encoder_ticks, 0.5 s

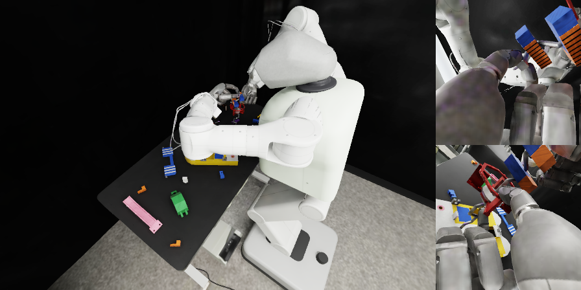R joints 145 -31 -94 103 39 40 -7, 348 -163 287, -27 96 -3, 0 3 100, 30, tips -46 -77 197, -45 -117 199, -24 -79 96, -4 -83 91, 16 -88 80. L joints 100 -27 -17 86 -41 13 32, 350 -123 382, -72 -64 -26, 67 -74 -5, 11, tips -40 84 193, -41 103 193, -25 76 100, -5 79 94, 14 83 85. Camera -22 656 935, 36 -57 -74, -84 -54 0
3701,1692,980,3224,2494,2500,1963,30,-46,-77,197,-45,-117,199,-24,-79,96,-4,-83,91,16,-88,80,3183,1743,1854,3022,1578,2198,2418,11,-40,84,193,-41,103,193,-25,76,100,-5,79,94,14,83,85

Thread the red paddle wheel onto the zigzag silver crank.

3702,1692,980,3225,2497,2500,1963,14,-46,-77,197,-45,-117,199,-24,-79,96,-4,-83,91,16,-88,80,3183,1743,1854,3022,1578,2198,2418,29,-44,77,196,-43,109,196,-25,76,100,-5,79,94,14,83,85
